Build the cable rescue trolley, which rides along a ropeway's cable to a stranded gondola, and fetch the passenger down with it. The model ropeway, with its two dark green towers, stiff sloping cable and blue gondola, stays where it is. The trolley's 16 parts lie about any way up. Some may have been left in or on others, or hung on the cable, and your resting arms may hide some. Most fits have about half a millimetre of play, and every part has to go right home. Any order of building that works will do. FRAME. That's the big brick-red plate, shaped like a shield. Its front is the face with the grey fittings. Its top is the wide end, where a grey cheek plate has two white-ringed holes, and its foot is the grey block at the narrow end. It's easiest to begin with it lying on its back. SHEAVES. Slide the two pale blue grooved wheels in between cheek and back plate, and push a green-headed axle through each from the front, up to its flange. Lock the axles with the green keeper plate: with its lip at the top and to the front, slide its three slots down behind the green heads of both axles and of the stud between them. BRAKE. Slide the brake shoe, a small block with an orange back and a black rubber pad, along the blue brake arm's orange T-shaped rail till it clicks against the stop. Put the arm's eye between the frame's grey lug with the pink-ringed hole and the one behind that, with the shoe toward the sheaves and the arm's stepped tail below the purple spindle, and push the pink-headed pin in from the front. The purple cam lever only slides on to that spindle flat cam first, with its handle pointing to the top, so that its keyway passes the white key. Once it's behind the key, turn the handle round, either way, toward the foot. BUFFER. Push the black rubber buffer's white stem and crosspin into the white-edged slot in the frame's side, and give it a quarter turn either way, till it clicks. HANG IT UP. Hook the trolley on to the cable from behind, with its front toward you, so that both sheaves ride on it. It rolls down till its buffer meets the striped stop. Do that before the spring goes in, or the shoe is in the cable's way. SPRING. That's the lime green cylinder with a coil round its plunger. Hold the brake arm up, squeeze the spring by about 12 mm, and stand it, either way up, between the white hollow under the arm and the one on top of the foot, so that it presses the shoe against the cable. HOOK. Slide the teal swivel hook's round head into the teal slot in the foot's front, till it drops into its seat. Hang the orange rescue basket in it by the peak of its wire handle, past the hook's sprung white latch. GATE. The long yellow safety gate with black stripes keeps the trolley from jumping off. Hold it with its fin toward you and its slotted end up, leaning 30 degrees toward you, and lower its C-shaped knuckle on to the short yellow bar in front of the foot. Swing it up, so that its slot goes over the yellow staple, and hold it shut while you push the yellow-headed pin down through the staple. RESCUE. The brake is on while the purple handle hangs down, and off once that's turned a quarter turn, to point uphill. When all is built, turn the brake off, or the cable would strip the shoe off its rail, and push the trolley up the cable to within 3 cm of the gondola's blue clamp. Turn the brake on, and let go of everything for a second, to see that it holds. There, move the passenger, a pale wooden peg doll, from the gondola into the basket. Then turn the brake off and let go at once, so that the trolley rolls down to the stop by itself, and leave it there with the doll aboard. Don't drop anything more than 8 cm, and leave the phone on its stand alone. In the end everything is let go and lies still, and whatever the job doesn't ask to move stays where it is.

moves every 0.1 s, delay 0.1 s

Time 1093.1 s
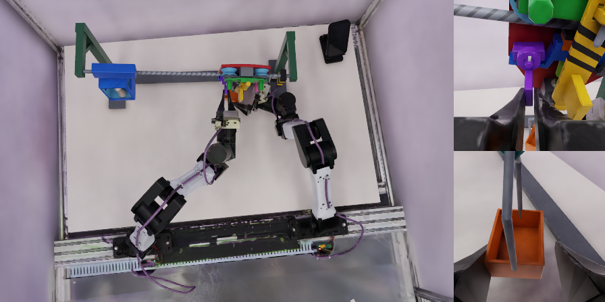C579 R504833365407498536536492593068 L497781349500472596600501500008

R510499496
R521499492
R534500486500500499500
R545500482500500498500
R537493485
R529476479505498499518
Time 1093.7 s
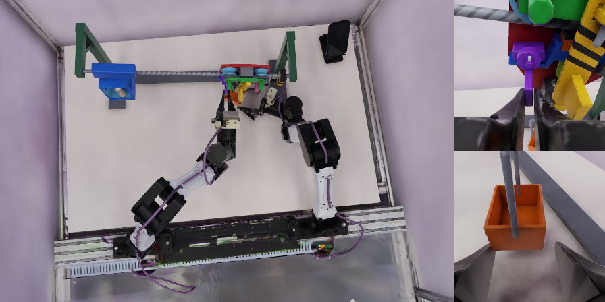C579 R513839362408502539538496592068 L497781349500472596600501500008

R521466470507498499518
R517467465506497499513
R515459458507499500500
R513456452507501501500
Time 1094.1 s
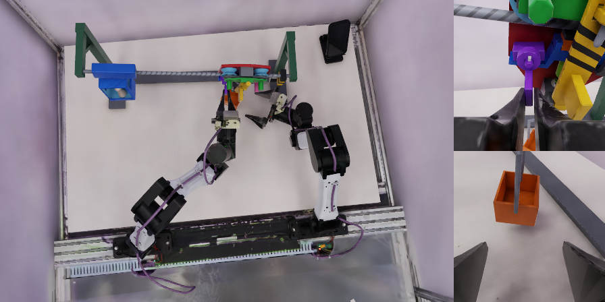C579 R520833355408503539539494592086 L497781349500472596600501500008

R513453443506503502500
R513446446508505503500
R515440456509510505500
R516439463507513508500
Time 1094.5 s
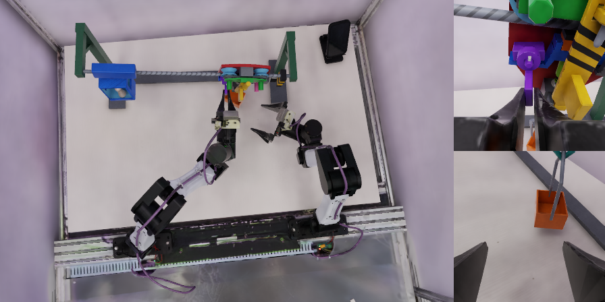C579 R524821339409500542542490590086 L497781349500472596600501500008

R518436471506516511500
R519435476504518513500
R520435479503519515500
R521439480500519516500
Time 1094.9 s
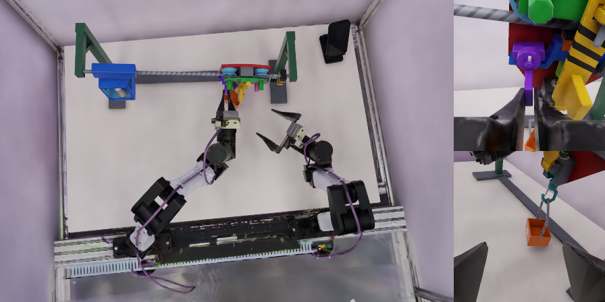C579 R529798329416485553555482582086 L497781349500472596600501500008

R522445481498520516500
R524452483495520516500
R524458485493520516500
R525461488492521516500
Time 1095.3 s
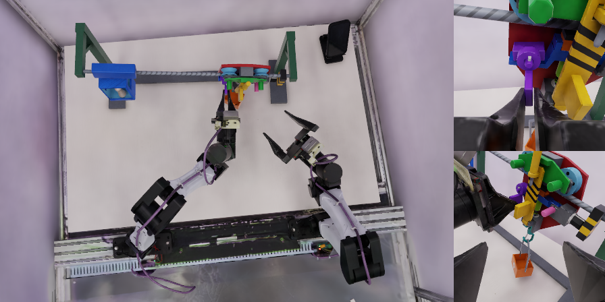C579 R534773321430466562570482569086 L497781349500472596600501500008

R524461492491521516500
R525456494493522515500
R520473501493517511500
R516495507492513506500
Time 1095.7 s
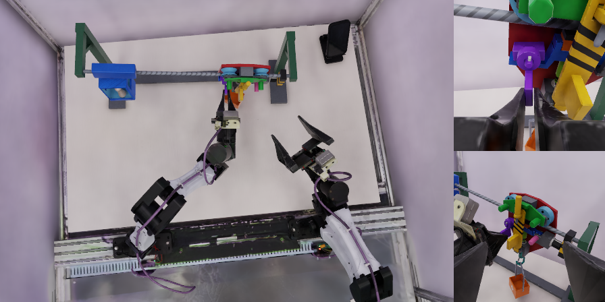C579 R539752313449452571583495556086 L497781349500472596600501500008

R510514512491508501500
R506515509493505500500
R503510505495502499500
R502507503497502500500
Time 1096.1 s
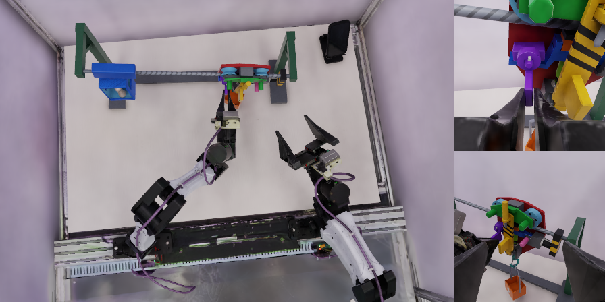C579 R542754315455456577586500550086 L497781349500472596600501500008

R501506502
R501503501
hold
R499502500
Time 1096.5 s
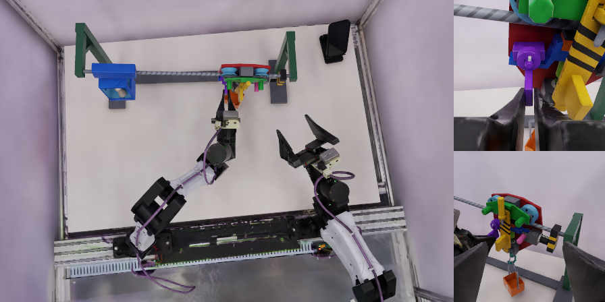C579 R542755316456457579587500549086 L497781349500472596600501500008

R499501499
hold
R499502499
R499502499
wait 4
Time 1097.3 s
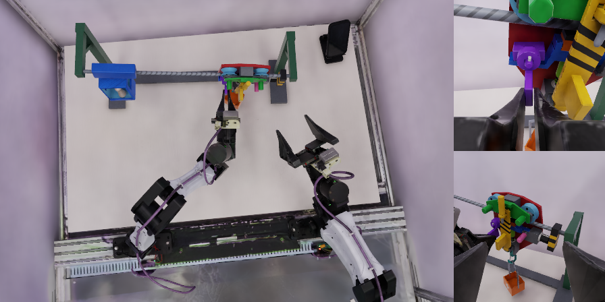C579 R542756316456458579587501549086 L497781349500472596600501500008

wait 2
R500498499
L499500500500499506500
L497500500500498513500
L496500500500497519500
L495500500499496523500
L495500500499496525500
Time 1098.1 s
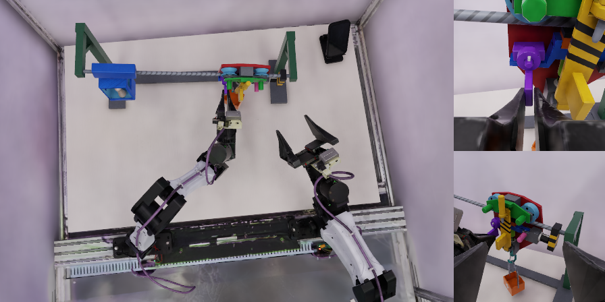C579 R542755316456458579587501549086 L496781349501472596600510502008

L495500500499496526500
L494499500499496527500
L494499500499496527500
L494499500499497528500
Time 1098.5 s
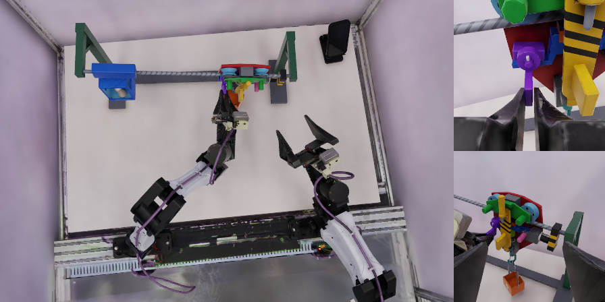C579 R542755316456458579587501549086 L495781349503472596595530505008

L494499501498497528500
L494498500498496528500
L496498501498496528500
L496498501499496528500
